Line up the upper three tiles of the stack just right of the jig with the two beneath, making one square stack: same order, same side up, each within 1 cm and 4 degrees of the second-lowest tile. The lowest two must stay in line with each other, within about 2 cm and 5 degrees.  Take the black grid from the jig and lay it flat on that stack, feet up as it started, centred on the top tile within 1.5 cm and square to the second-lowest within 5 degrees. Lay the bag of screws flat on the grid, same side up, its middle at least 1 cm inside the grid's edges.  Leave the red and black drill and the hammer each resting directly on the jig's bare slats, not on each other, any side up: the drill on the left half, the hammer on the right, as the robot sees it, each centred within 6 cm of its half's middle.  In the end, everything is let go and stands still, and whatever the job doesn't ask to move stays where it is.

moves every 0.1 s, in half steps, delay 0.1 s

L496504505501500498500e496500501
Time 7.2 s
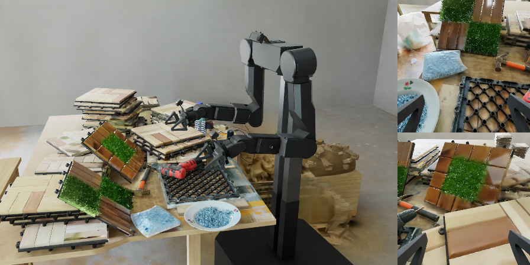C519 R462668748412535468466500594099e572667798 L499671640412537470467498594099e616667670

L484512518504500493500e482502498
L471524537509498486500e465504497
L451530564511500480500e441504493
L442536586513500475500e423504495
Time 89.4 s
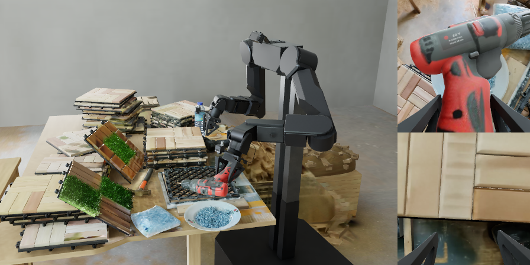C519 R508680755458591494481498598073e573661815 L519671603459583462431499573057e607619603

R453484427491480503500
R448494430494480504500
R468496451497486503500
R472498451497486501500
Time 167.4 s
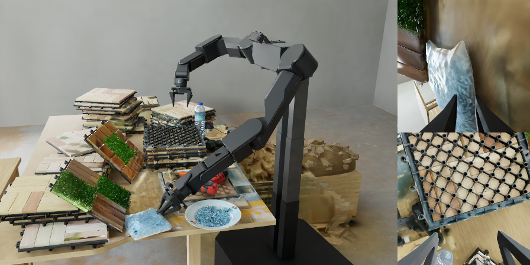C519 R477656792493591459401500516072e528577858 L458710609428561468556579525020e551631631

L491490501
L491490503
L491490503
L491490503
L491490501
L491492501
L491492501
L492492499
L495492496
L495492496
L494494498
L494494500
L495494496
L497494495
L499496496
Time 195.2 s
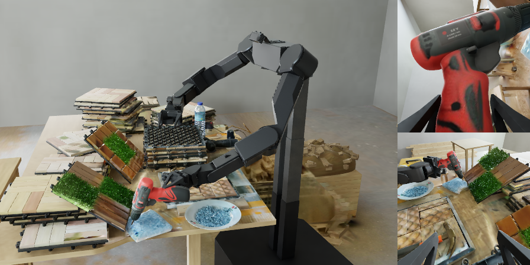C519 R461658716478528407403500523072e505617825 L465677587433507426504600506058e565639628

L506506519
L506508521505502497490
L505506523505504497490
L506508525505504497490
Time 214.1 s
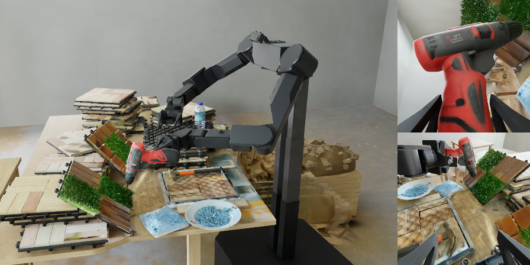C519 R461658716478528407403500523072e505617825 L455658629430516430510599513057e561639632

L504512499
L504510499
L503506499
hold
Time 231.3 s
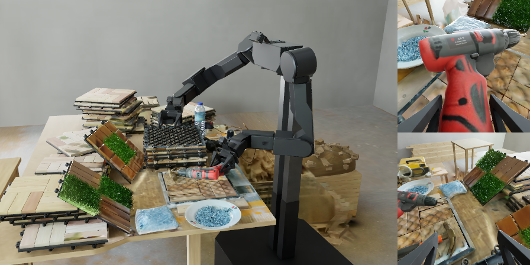C519 R461658716478528407403500523072e505617825 L516690664438545436428500570056e613668674

L499496504
hold
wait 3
L499512502
L500524500
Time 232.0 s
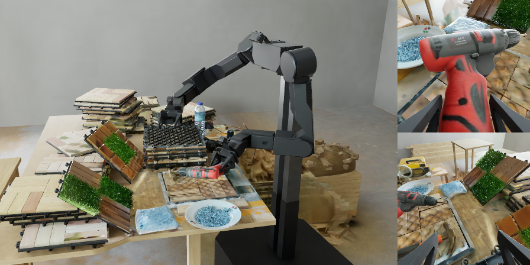C519 R461658716478528407403500523072e505617825 L516689665437544436429499570056e613668674

L503536499499500496490
L506544494501498492490
L508536490498498493490
L508530490497498495490
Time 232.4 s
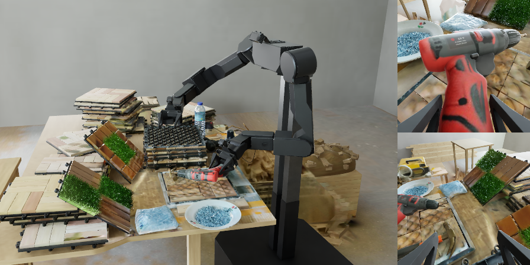C519 R461658716478528407403500523072e505617825 L515693666436545438429498571056e613668675

L505530491
L505532491500498494490
L507526492498498493490e494500494
L505524491
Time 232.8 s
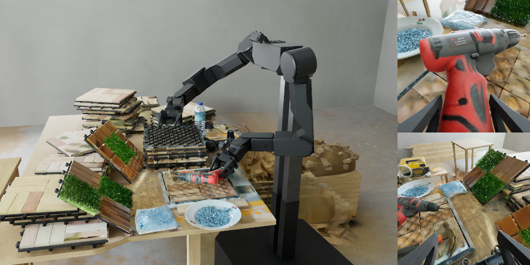C519 R461658716478528407403500523072e505617825 L515696666436545438429498571056e614668676

L501524492
L499528491
L503532491500498494490
L504532493501498492490
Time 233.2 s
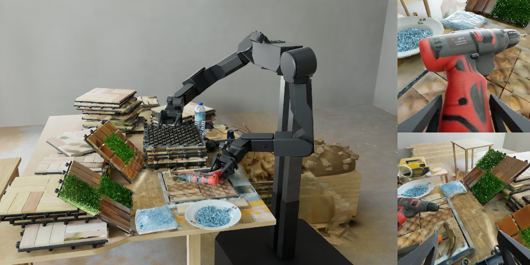C519 R461658716478528407403500523072e505617825 L515697666436544437429497570056e614668676

L505530491499498491490
L504530493499500491490
L504530493499500491490
L504530493499500491490
L505530491499500491490
L504530493499500491490
L504528493499500491490
L504528493499500491490
L505528491499500491490
L504528493499500491490
L505528491499500491490
L504528493499500491490
L504528493499500491490
L502522494499500491533
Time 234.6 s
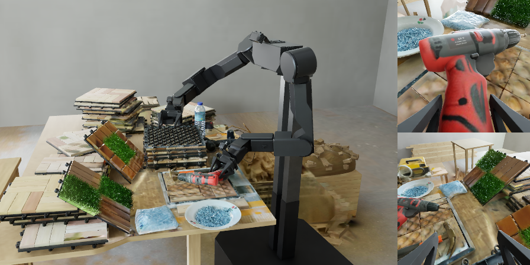C519 R461658716478528407403500523072e505617825 L515697666436544437429497570056e613668676

L501516496499500491533
L501512498501502492529
L506510502501502492508
L508510501500502494500
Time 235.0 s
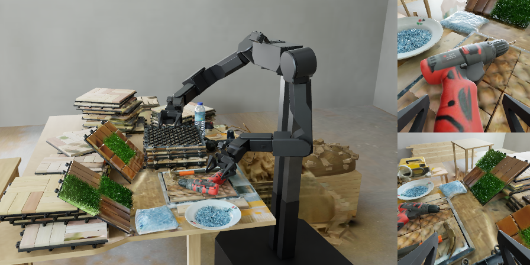C519 R461658716478528407403500523072e505617825 L514696665436544437429497570087e612668676

L505510497
L507498498503502492500
L507484498503502491500
L503468497502504494500
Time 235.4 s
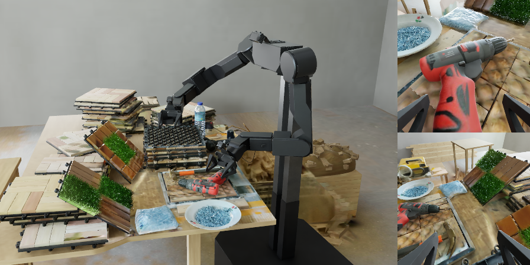C519 R461658716478528407403500523072e505617825 L514695667437547438429497570087e612668675

L506468487503504492500
L507460485503504491500
L502448488504504489500
L490446480499512485500e472490434
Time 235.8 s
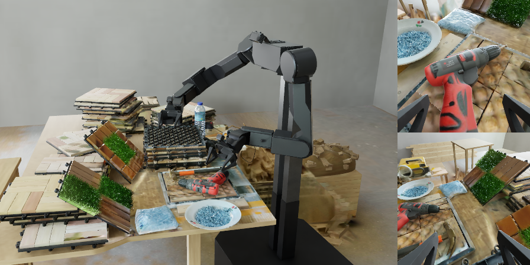C519 R461658716478528407403500523072e505617825 L514686667438553442430498572087e609667670

L482452471495520484500e470484418
L475470454485526480500
L474488451484528480500
L474498451482528479500
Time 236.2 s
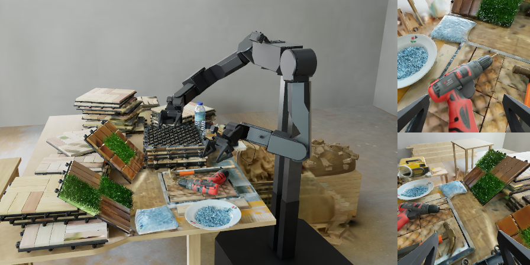C519 R461658716478528407403500523072e505617825 L509676663436558450443507582087e603665657

L477502450482528477500
L474502451485526476500
L475500447482526477500
L474500447482526477500
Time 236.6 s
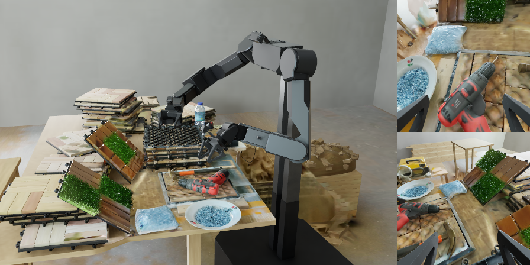C519 R461658716478528407403500523072e505617825 L501674657433561458464522591087e598658641

L479504444481526475500
L475504441481524475500
L476506439481522475500
L478512434481522475500
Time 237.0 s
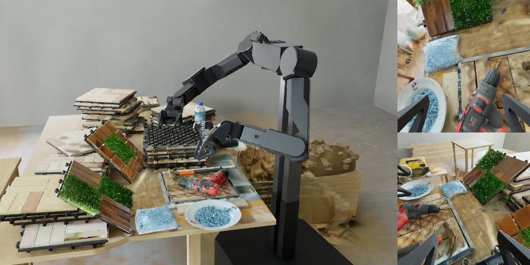C519 R461658716478528407403500523072e505617825 L494670652431565468489534593087e592649628

L479514430480522472500
L479516425477520473500
L476516427479518476500
L479530425481520475500
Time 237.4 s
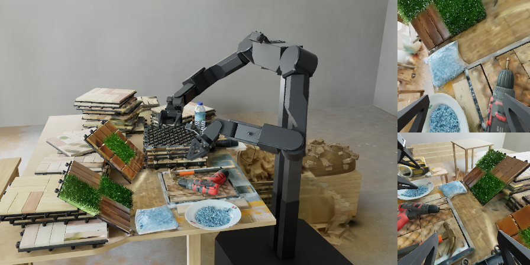C519 R461658716478528407403500523072e505617825 L487669645434570475515545588087e586638618

L479540423479520476500
L480548415476518477500
L481554418478518478500
L482558414478518478500
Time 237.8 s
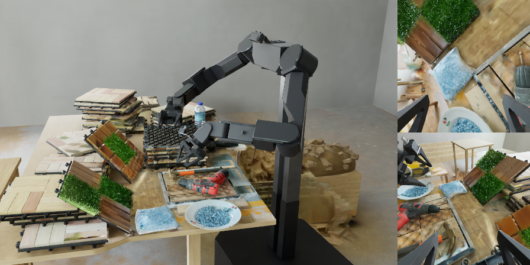C519 R461658716478528407403500523072e505617825 L479672640435574482539553575087e580629612

L481556411478518478500
L481552407475516479500
L481550407475516481500
L480552415477518480500
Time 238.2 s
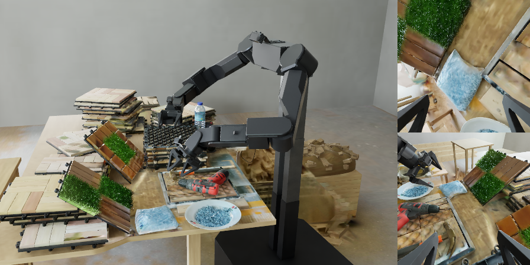C519 R461658716478528407403500523072e505617825 L472679632438577486559557557087e572622611

L482552416477518480500
L478548427479516482500
L481544432480514483500
L487542437482510485500
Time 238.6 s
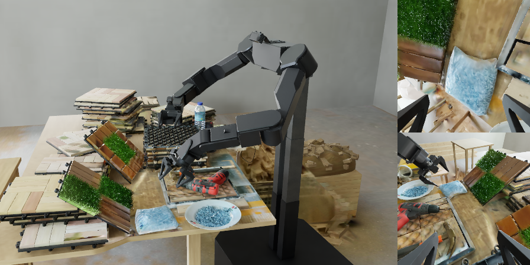C519 R461658716478528407403500523072e505617825 L466685623442581489574558535087e563615611

L491538438483504488500
L500542449489500490500
L505544455491498490500
L511546461492496493500
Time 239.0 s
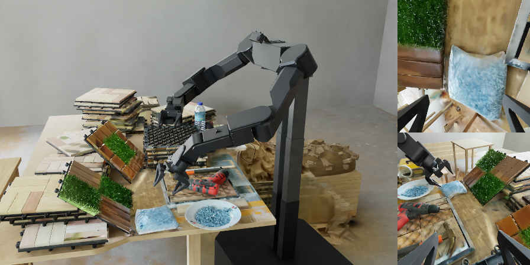C519 R461658716478528407403500523072e505617825 L462691619444582490579556524087e555613615

L512540464494492494500
L513536467494492494500
L515532469493492496500
L518532470493492496500
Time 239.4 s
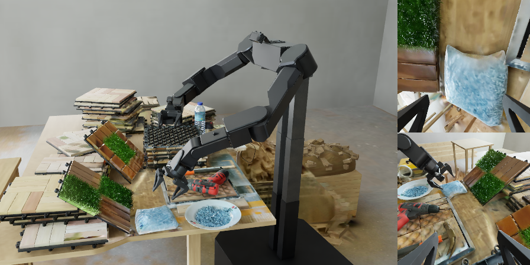C519 R461658716478528407403500523072e505617825 L461695618445583489579556523087e552614617

L518532470494494494500
L522540473496494492500
L522540473496492494500
L522538472494492494500
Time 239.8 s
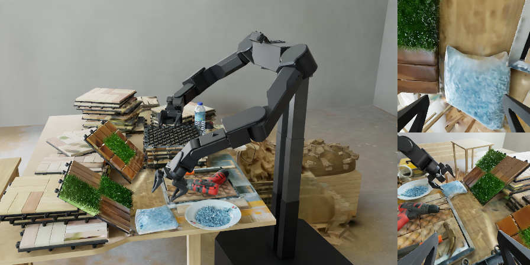C519 R461658716478528407403500523072e505617825 L460696618444582489579557523087e551614619

L528538473494494492500
L525534475496494492500
L525530475496494492500
L526528473494492494500
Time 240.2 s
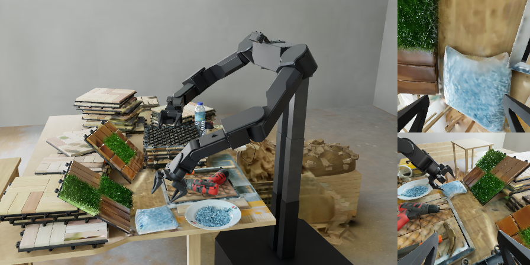C519 R461658716478528407403500523072e505617825 L460697618444582489579557523087e551615619

L523526474494492494500
L525526477496494494500
L520520479497496495500
L511512485
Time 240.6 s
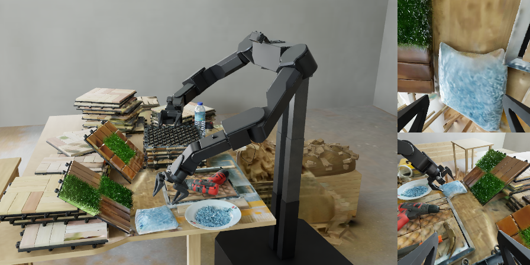C519 R461658716478528407403500523072e505617825 L462700617446583488580556524087e551615620

L506504487
L504502493
hold
hold
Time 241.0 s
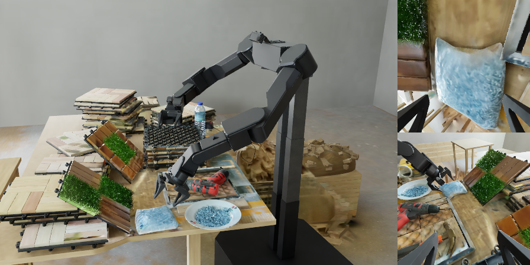C519 R461658716478528407403500523072e505617825 L463700615447583486580555524087e551616620

hold
L504508499501500498495
L506516500501500496495
L508522494500498494495
L506524502500500494500
L499520510
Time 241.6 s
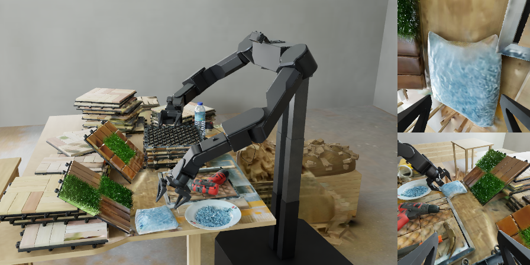C519 R461658716478528407403500523072e505617825 L464703613449585486581553525081e551616620

L497518508
L499518504
L499520504
L498514506
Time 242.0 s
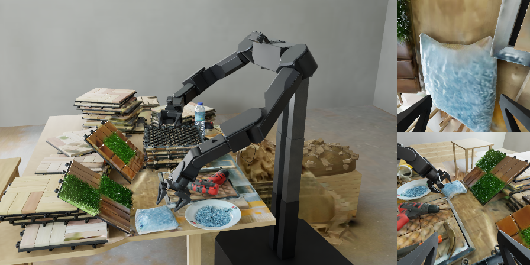C519 R461658716478528407403500523072e505617825 L465706613450585486582552524080e549617622

L497510508
L496506505
L496508507
L495510509
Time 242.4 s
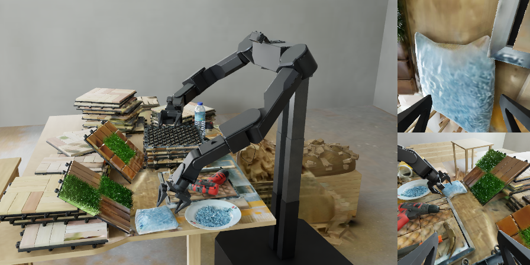C519 R461658716478528407403500523072e505617825 L465708613450585486582552525080e548618624

L495510509
L497510508
L498506506
L497504508
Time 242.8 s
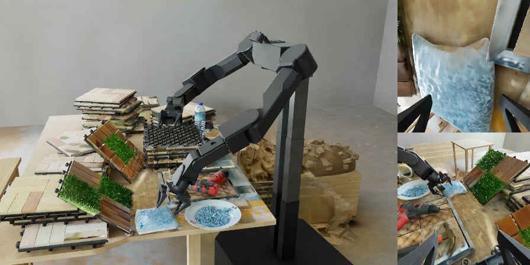C519 R461658716478528407403500523072e505617825 L465709613450585486582552525080e547618625

L496504507
L496502507
L497504508
L497502509
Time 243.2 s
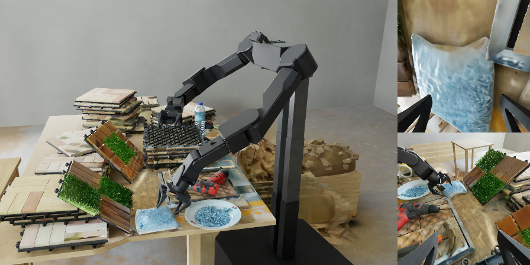C519 R461658716478528407403500523072e505617825 L465709613450585486582552525080e547618625

L497504509
L496502511
L497504509
L496504511
L497504509
L497504509
L497504509
L495504509501500503500
L493506508
L493508508499500504500
L491508508
L490510511500500506500
L500500500500500500500
L500500500500500500500
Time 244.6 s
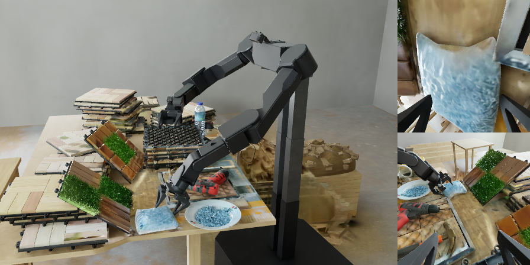C519 R461658716478528407403500523072e505617825 L463709613447584485580555524080e547619625

L504496508
L506496500
L501496504e507500492
L497494501
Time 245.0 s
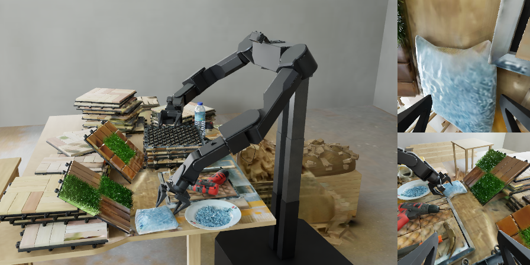C519 R461658716478528407403500523072e505617825 L464709614448584485581555523080e548619625

L498494499
L496494499503498503500
L494494498503498505500
L496496499500498506500
L497496497
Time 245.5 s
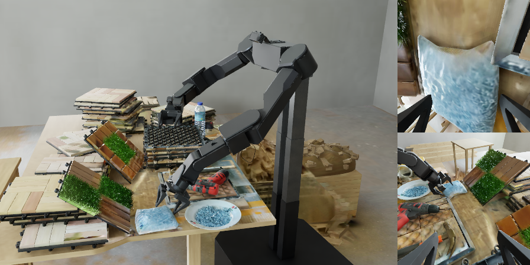C519 R461658716478528407403500523072e505617825 L463709614446583485580556524080e548619625

L496498499
L494498498501500504500
L492498497
L494500498
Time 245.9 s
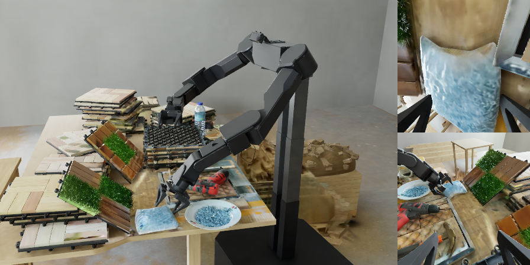C519 R461658716478528407403500523072e505617825 L463709614445582485578557524080e548620625

L497502497
L496504492497498501500
L496502494
L497502497
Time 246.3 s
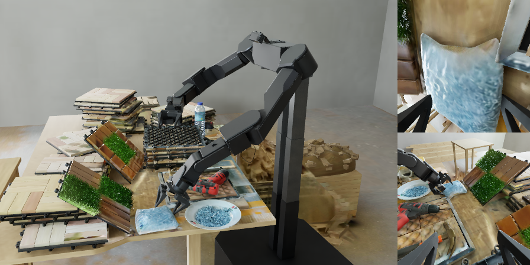C519 R461658716478528407403500523072e505617825 L463709613444581485578558524080e548620625

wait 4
L496500499499498504500
L494500498
L500500500500500500500
L500500500500500500500
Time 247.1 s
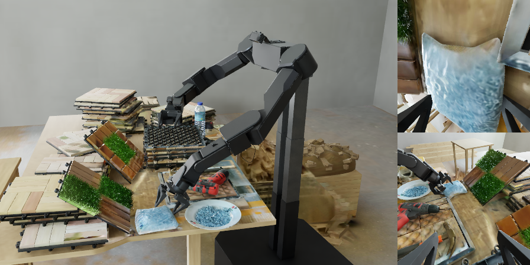C519 R461658716478528407403500523072e505617825 L462709613443581484577559524080e549620625

L508504496
L507504498
L503506505499502502500
L503506505499502504500
L503506505498502506500
L500500500500500500500
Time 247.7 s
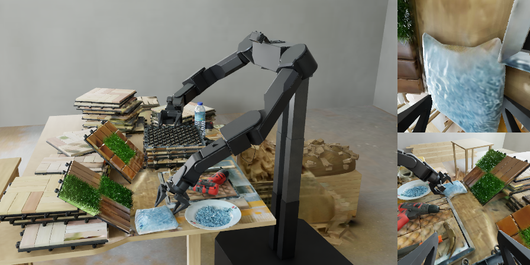C519 R461658716478528407403500523072e505617825 L462709613442580484577560523080e549620624

L500500500500500500500
L506500494
L507500492
L506502496500500500494
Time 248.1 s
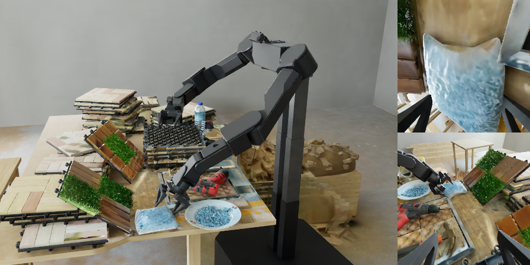C519 R461658716478528407403500523072e505617825 L462709613442580484576560523080e549620624

L506502496500500500494
L506500496
L504498495
L504498495
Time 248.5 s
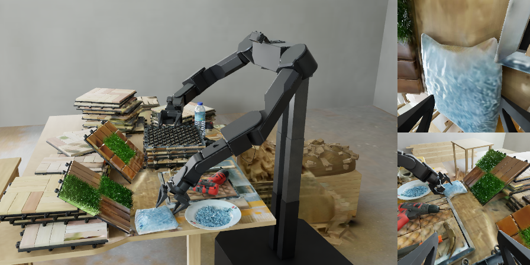C519 R461658716478528407403500523072e505617825 L463709613442580484577560523074e549621624

L502498494
L502500494500500500494
L501498496500498500494
L499498496
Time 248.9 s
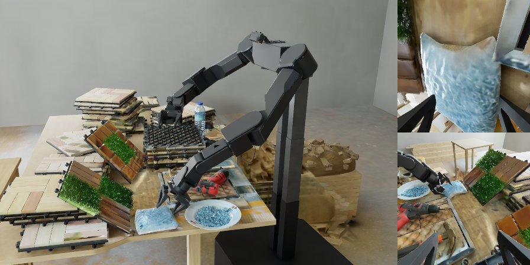C519 R461658716478528407403500523072e505617825 L463709613442580484577560523070e550621624

L497496497
L497496497
L497496497
L496496499500500500494
L498496499500500500494
hold
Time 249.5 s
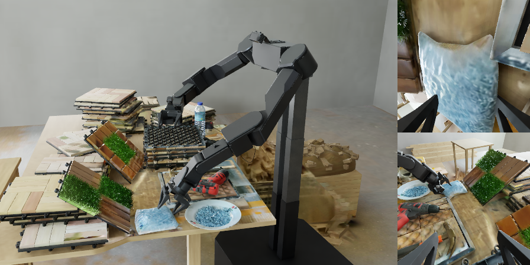C519 R461658716478528407403500523072e505617825 L464710612443580484577560523064e550621624

L498496499
L498498499
L498498499
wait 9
L498496499499500504500
L498494499498500506500
L499494502499502508495
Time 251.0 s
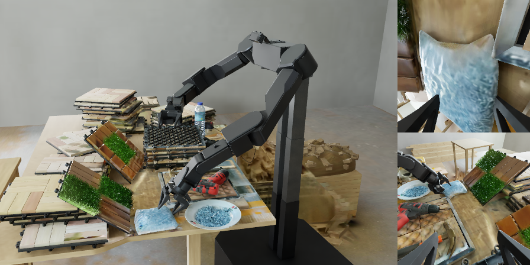C519 R461658716478528407403500523072e505617825 L464709612442579483576561523062e551621624

L498494506499502508495
L497494509499502508494
L492492512499502508500
L492490512499502510500
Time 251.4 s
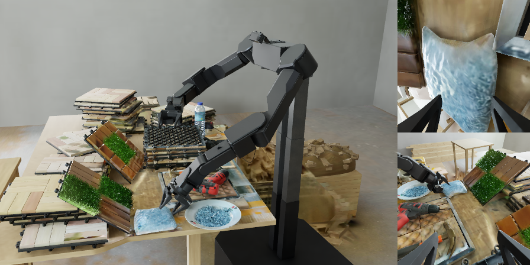C519 R461658716478528407403500523072e505617825 L464709611438577482573564523056e553622622

L490488511497502509500
L492488510497504509494
L492488510498504512494
L495488509498502512494
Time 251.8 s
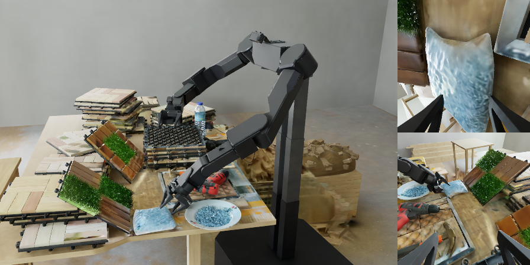C519 R461658716478528407403500523072e505617825 L464708611434573480569569522051e555623621

L494490511496502511500
L494490513496504511500
L494488513498504512500
L500496513499504510495
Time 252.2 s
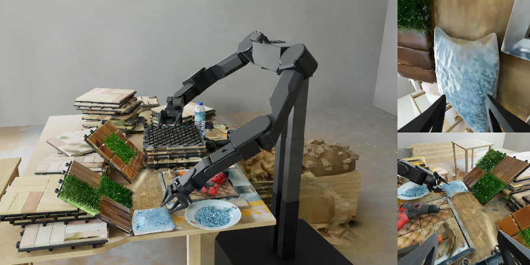C519 R461658716478528407403500523072e505617825 L462705610427565479562576520047e557624620

L506506513498502506495
L514516515499502504495
L515518520498504506500
L515518518498504506500
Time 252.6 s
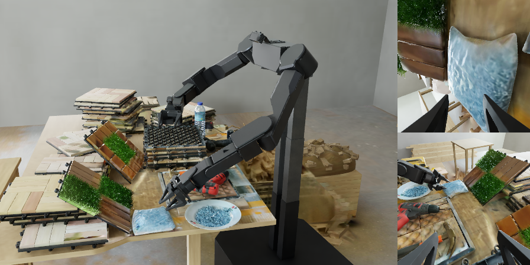C519 R461658716478528407403500523072e505617825 L462703610423560477557580519040e559625620

L514518515499504504500
L514518515
L512516515
L510516514
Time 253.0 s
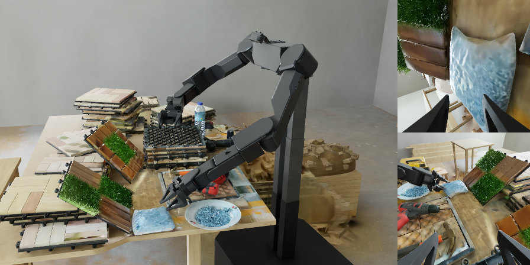C519 R461658716478528407403500523072e505617825 L462703610421557476554582518039e560626620

L509516516
L509516516
L508514515
L503508509
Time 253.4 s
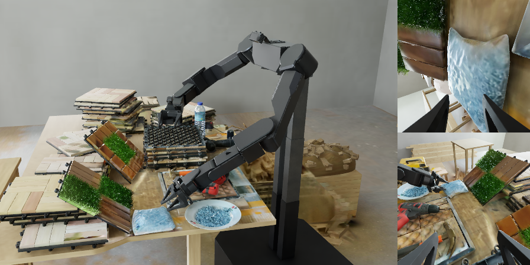C519 R461658716478528407403500523072e505617825 L463704611421557477554582518039e561627620

L500504506
L500502506
L500502506
L498502506
hold
